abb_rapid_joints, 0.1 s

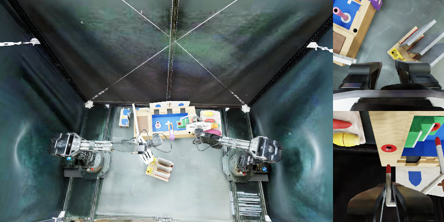R joints -21 -4 35 -62 53 -78, 275 -179 165, 79 6 -62, -9 100 -2, 7. L joints 1 -8 14 9 70 -32, 34 112 207, 14 -24 -96, -86 -51 0, 24. Camera -198 29 1249, 43 -2 -90, 2 -100 3
T_ROB_R: MoveAbsJ [-21.1,-4.5,35.1,-62.5,52.6,-77.9], vmax, fine, tool0;
T_ROB_R: g_MoveTo 7.5;
T_ROB_L: MoveAbsJ [0.7,-8.0,13.5,8.8,70.4,-32.4], vmax, fine, tool0;
T_ROB_L: g_MoveTo 23.8;

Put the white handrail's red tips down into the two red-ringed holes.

T_ROB_R: MoveAbsJ [-21.6,-3.5,35.8,-64.6,51.8,-75.7], vmax, fine, tool0;
T_ROB_R: g_MoveTo 0.0;
